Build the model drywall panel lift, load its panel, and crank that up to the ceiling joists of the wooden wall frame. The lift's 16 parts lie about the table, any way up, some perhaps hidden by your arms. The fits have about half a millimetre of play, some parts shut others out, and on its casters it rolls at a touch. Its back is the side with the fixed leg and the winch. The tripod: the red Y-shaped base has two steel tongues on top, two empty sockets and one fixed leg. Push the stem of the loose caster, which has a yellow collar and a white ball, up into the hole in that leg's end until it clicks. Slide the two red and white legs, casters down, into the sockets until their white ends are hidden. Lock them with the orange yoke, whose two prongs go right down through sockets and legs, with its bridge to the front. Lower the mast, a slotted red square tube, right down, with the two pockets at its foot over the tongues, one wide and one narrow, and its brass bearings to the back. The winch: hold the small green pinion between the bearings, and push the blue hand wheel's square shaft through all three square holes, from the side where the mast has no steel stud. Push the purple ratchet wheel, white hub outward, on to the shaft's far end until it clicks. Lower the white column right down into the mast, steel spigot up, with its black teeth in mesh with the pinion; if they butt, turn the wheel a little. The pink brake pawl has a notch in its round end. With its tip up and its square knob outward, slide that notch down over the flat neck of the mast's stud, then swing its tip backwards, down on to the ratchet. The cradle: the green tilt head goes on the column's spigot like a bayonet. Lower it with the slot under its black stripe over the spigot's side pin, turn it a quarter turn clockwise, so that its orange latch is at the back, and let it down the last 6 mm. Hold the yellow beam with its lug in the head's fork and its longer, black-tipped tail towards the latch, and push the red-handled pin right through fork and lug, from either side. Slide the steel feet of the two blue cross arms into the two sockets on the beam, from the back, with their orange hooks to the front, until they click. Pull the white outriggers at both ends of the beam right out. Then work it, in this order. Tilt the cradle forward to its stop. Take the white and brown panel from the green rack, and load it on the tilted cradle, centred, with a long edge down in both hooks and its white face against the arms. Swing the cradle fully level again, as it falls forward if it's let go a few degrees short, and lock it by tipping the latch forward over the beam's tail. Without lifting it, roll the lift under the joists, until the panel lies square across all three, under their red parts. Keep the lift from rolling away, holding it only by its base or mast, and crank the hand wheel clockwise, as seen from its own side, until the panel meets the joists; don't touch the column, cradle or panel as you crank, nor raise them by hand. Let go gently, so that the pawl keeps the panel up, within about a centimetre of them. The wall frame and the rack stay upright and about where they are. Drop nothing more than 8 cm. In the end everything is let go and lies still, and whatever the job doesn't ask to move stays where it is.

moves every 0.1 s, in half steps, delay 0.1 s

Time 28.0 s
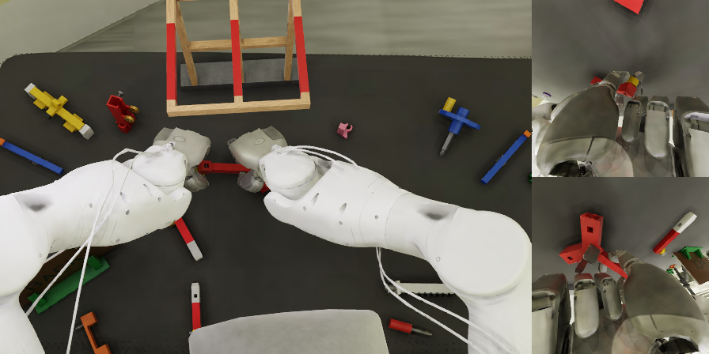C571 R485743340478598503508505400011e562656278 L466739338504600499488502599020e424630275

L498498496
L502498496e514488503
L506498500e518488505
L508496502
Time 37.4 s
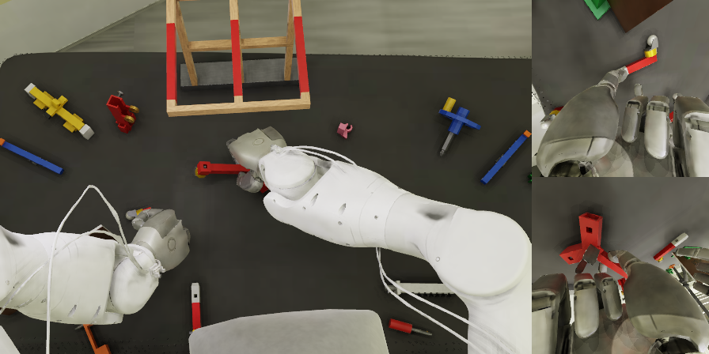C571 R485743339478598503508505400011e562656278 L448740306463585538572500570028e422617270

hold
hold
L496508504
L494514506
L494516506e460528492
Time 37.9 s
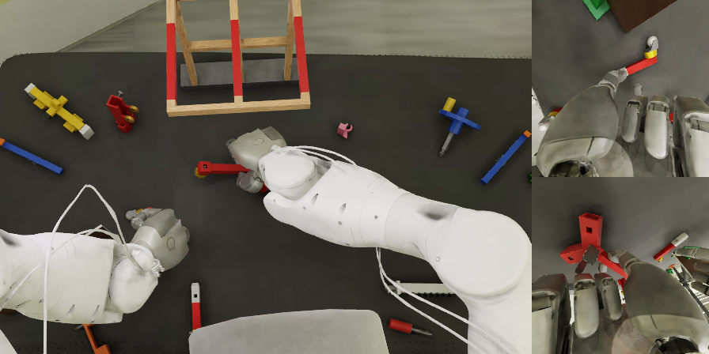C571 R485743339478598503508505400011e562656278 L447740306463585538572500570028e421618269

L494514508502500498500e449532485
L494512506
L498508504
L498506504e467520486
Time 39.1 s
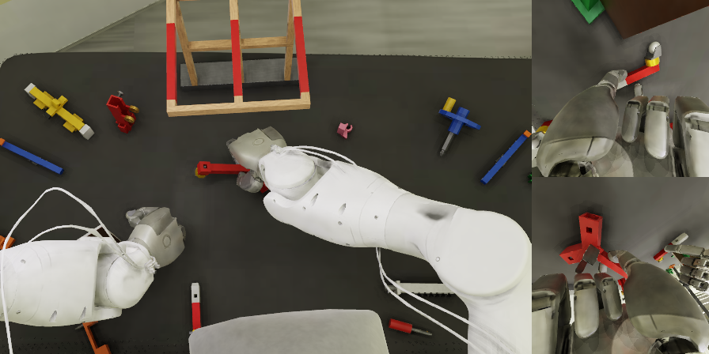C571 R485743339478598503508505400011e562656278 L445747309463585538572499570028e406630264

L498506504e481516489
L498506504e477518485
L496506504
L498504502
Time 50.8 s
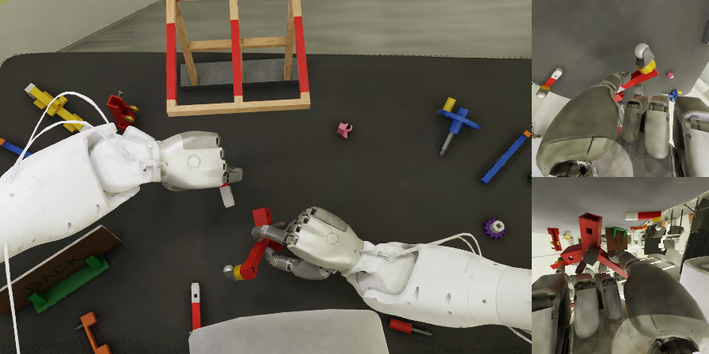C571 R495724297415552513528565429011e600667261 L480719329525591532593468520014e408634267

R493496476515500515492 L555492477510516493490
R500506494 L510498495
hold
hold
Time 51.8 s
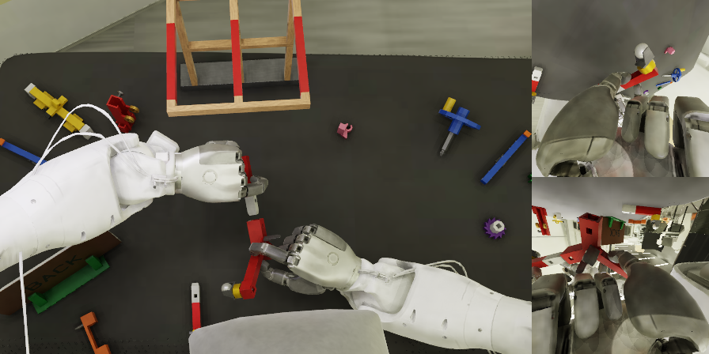C571 R493724293411542517522573436011e602679252 L489718326540584536589455506014e409637268

hold
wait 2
L502500496
L502500494
L500502494
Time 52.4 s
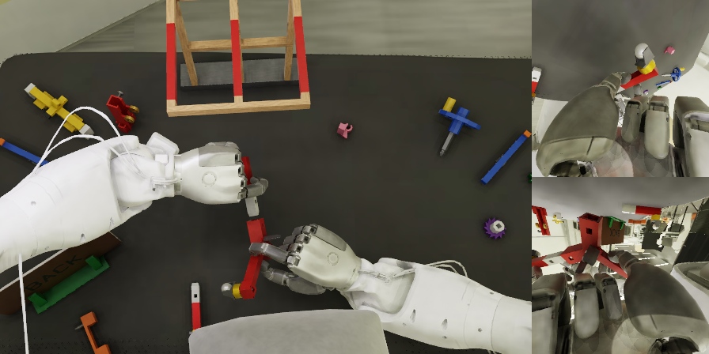C571 R493724293411542517522573436011e602679252 L489718325540584536589455506014e409637268

L500502496
L500502494
L500502492e490512493
L500502496e490512493
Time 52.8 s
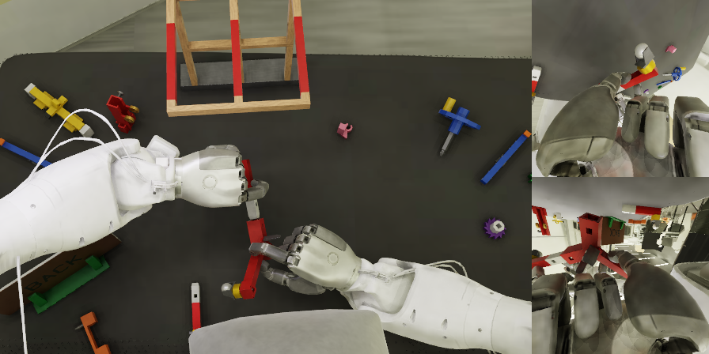C571 R493724293411542517522573436011e602679252 L489719324540584536589455506014e408637268

L500504494
L502502492
L502502496
L500502496
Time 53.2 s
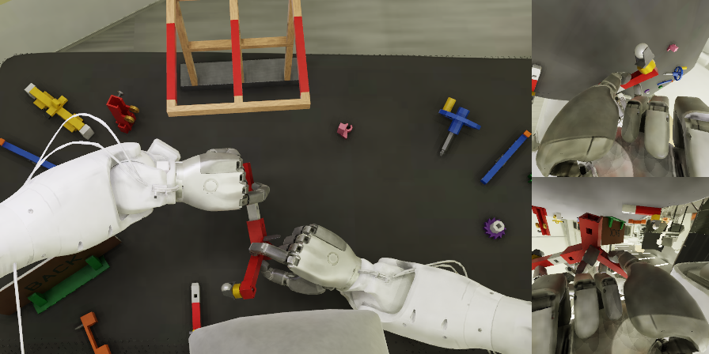C571 R493724293411542517522573436011e602679252 L489719323540584536589455506014e407638267

L500502494
L500502494
hold
hold
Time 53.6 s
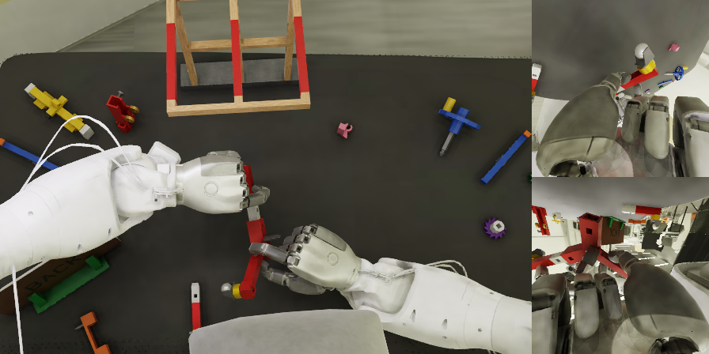C571 R493724293411542517522574436011e602679252 L490719322540584536589455506014e407638266

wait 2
L500502498
L502502494
L502502492
L500502494
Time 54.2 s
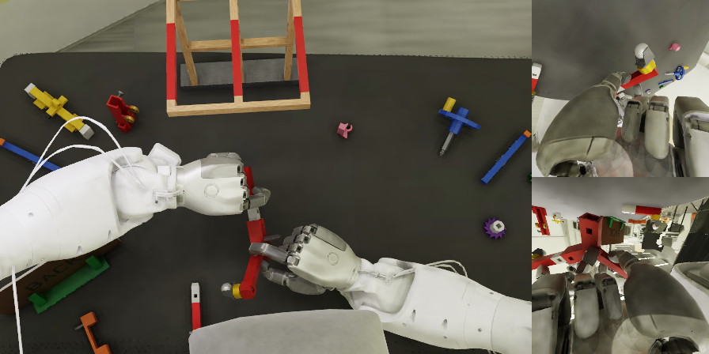C571 R493724293411542517522574436011e602679252 L490720321540584536589455506014e407638266

L500502494
L502504492
L502504492
L500502492
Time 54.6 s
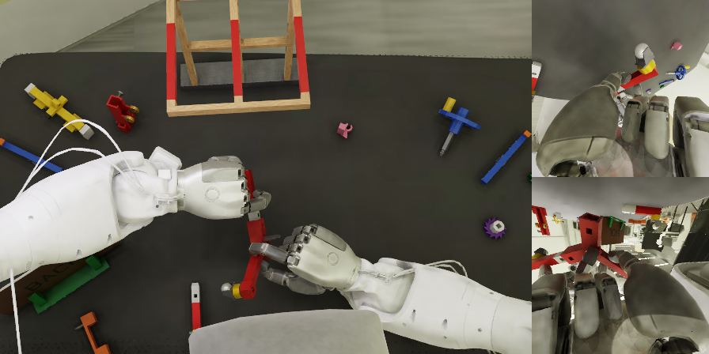C571 R493724293411542517522574436011e602679252 L490720320540584536589455506014e406639266

L500502494
L502502494
L502502492
L500502492
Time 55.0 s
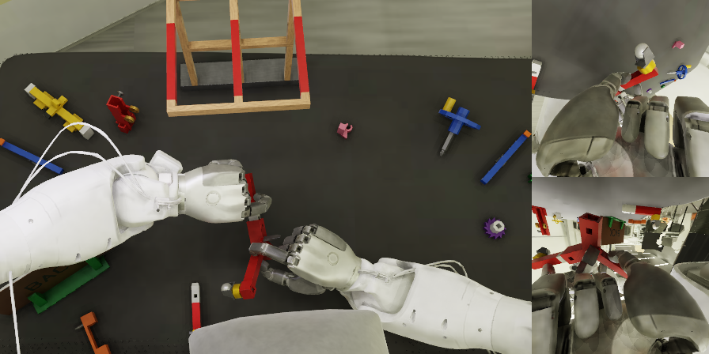C571 R493724293411542517522574436011e602679252 L490721318540584536589455506014e406639266

L500504492
L502504492
L502502492
L500502496
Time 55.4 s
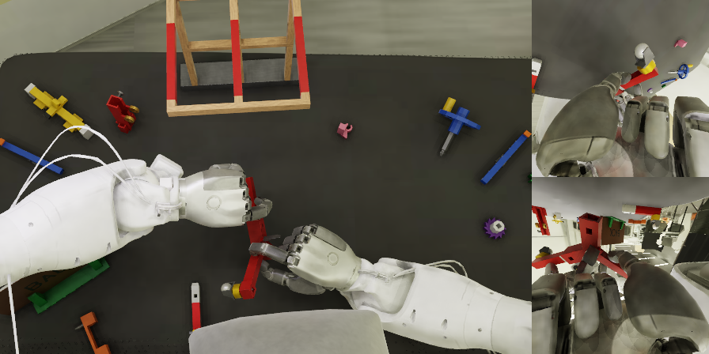C571 R493724293411542517522574436011e602679252 L491721317540584536589455506014e405639265

L500502494
L502502492
L502502494
L502502494
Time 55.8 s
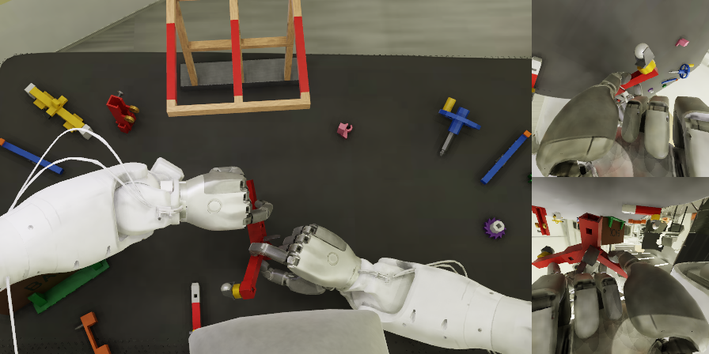C571 R493724293411542517522574436011e602679252 L491722316540584536589455506014e405639265

L502504492
L500502496
Le506492504
Le506492504
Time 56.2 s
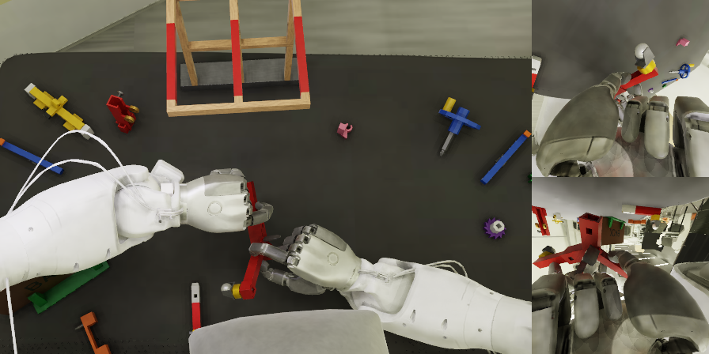C571 R493724293411542517522573436011e602679252 L491722315540584537589455506014e405639265

hold
hold
hold
hold
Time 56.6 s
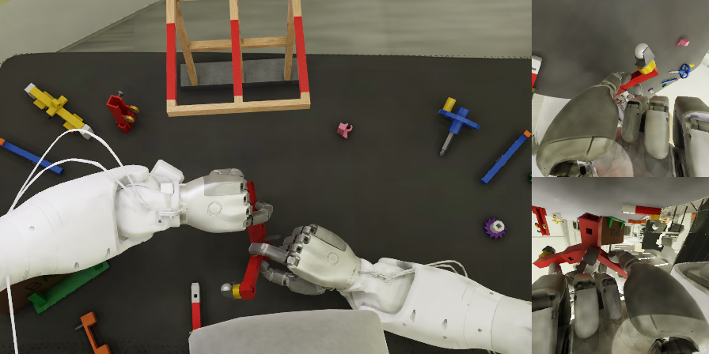C571 R493724292411542517523573436011e602679252 L491722315540584537589455506014e405638265

L500500498498500498517
L500500498498500498517
L502500498500500500511
hold
hold
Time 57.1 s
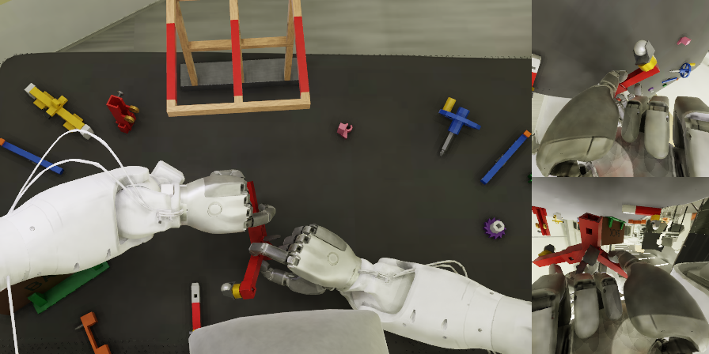C571 R493724293411542517522573436011e602679252 L491722315541584536589454506025e405638265

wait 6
R502498498 L487484489
L473466476
R508494500502498498492 L458478465496500502500
R514490501502498496492e520510471 L448496459492500506500
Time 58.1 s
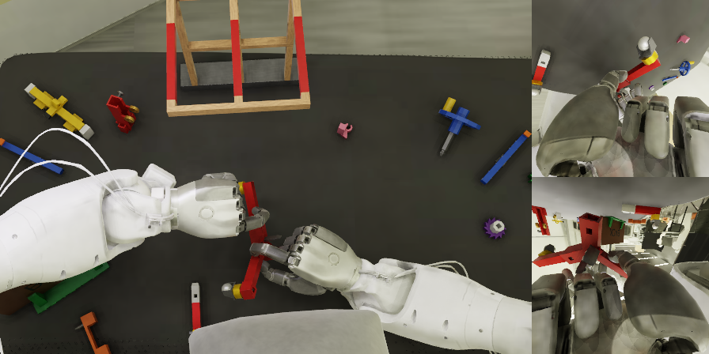C571 R494724292411542517522573436011e603679252 L488718312541584536589454506026e402636262

R520486501502496492492e526508464 L445520451487498511500
R524486497503496490492 L443542444483496517500
R524482499502496492492 L452548435481500523500
R524482499502496492492 L462548428478504525500
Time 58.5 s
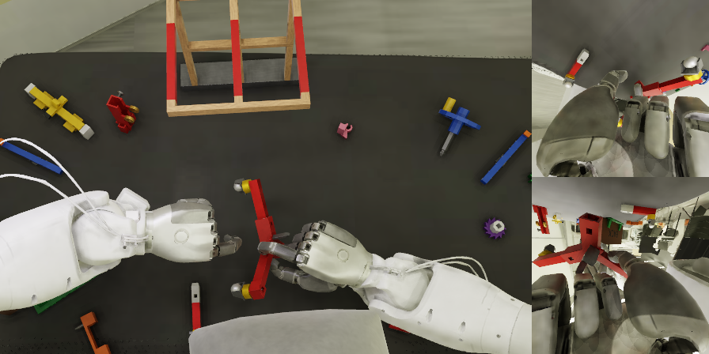C571 R498720292413546515528573438011e608678246 L475724299531592526593465512026e394635253

R524484499502496492492e521492477 L469544418478508527500
R522484499502496492492e520496475 L473538412480510527500
R522486497502496492492 L471542418476508531500e523474523
R524484499502494492492 L468550426472506534500e541472545
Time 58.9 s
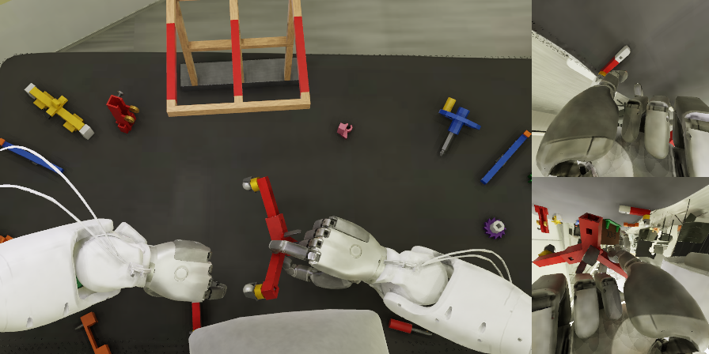C571 R503716292415551513535573441011e612675243 L468734281511599509599488511026e394633252

R514490501 L482528461487506519500
R504496502 L497506490
R500500500
hold
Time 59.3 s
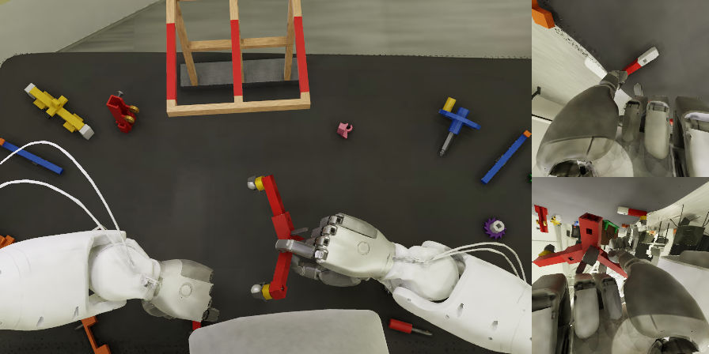C571 R505714292416553512538572442011e614672242 L465739274500600500600500508026e399630257

hold
L500508500
L500516500
L500518500
L500518502e523496521
L500516502e525492524
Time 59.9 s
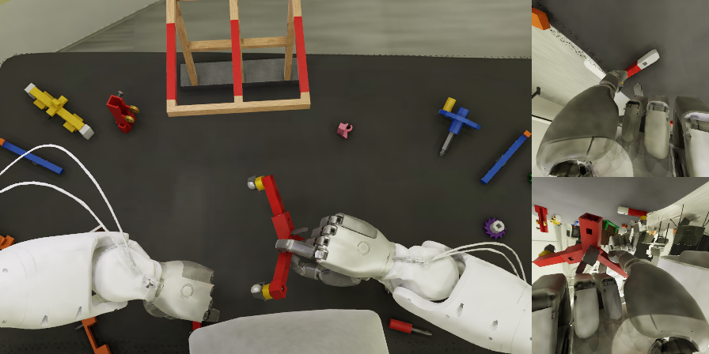C571 R505714292416553512538572442011e614672242 L465742274500600500600500508026e400632259

L500508500
L500508500
L500512500
L500512500
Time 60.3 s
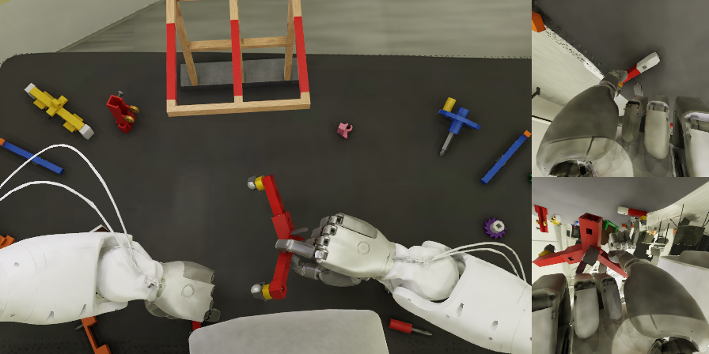C571 R505714292416553512538572442011e614672242 L465744274500600500600500508026e403631262

L500510500e517494515
L500508502e521492515
L500506502
L500508500
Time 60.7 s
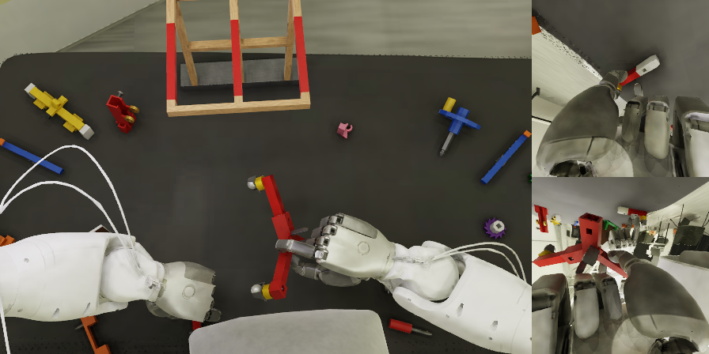C571 R505714292416553512538572442011e614672242 L465746274500600500600500508026e406631264

L500508500
L500508500
L500508500e517494513
L500508500e519492513
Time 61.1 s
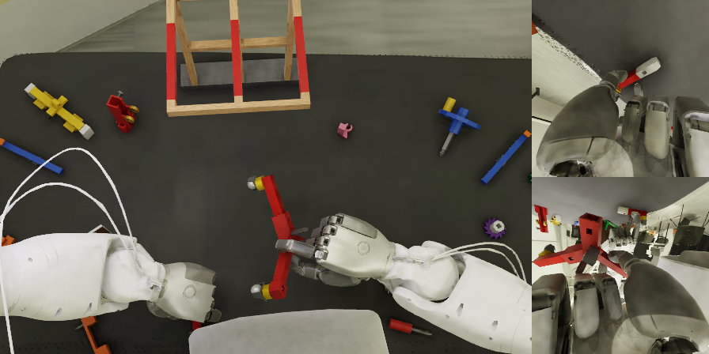C571 R505714292416553512538572442011e614672242 L466748274500600500600500508026e406632265

L498506502
L498506500
L500504500500500500493
L500502500500500500493
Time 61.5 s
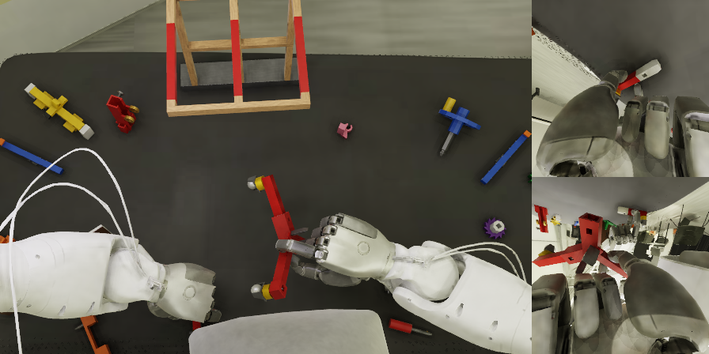C571 R505714292416553512538572442011e614672242 L465749274500600500600500508025e409632267

L500502500500500500494e517492511
L500504500e519492513
hold
L500504500
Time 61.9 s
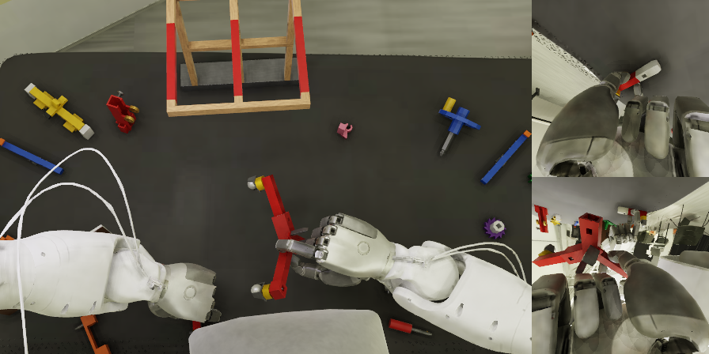C571 R505714292416553512538572442011e614672242 L465750274500600500600500508017e411631268

L500504500500500500484
L500502500500500500484
L500500500500500500491
L498500500500500500491
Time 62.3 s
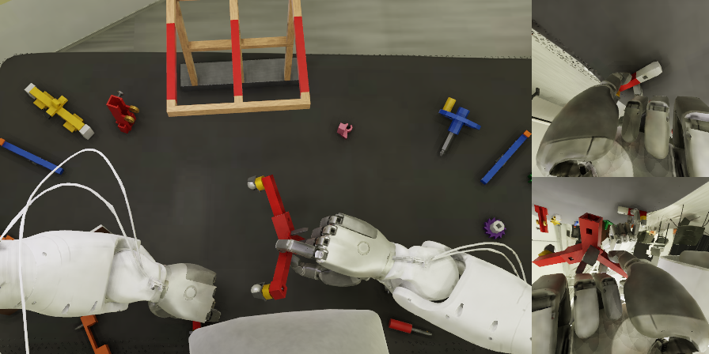C571 R505714292416553512538572442011e614672242 L465750274500600500600500508012e411631268

L498500500500500500491
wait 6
R500504498502498496492 L502480502
R502508498504496494492 L502460502
R506514496507490488492 L500464504502498500491
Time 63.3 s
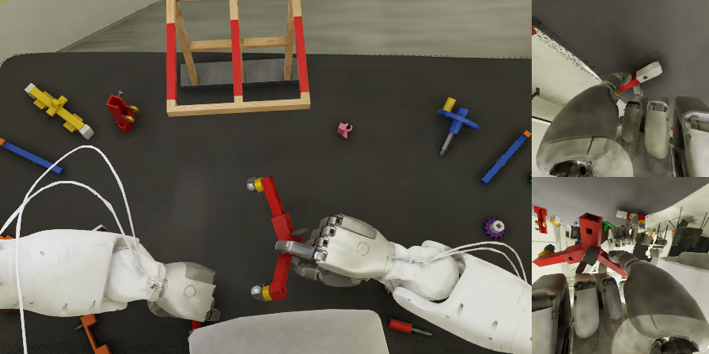C571 R505715292417555511540572443011e614672242 L466747275500600500600500508012e411629267

R508524493509486481492 L500472508502496498491
R513532491514480473492 L499482510502494498491
R515540489516474467492 L501490510502494498491e504488498
R515540491516474467492 L501492512502494496491e506490500
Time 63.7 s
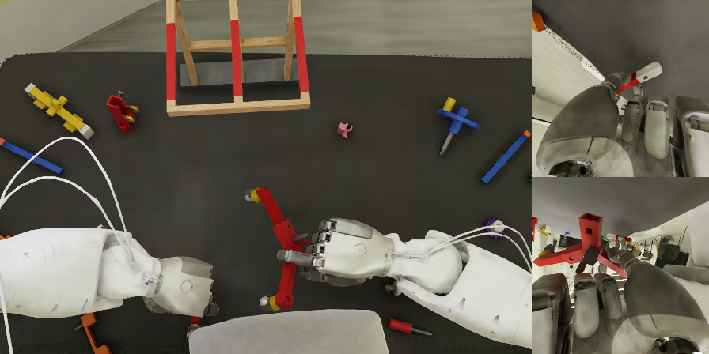C571 R508721290427568506559568456011e614670244 L465742277501600501599499512012e409625265

R515540489516474467492 L501494512504496496491
R515542489518474465492 L501494512504494498491
R515542489518474465492 L501494512502494498491
R513542489516476469492e481466541 L499494512502496496491
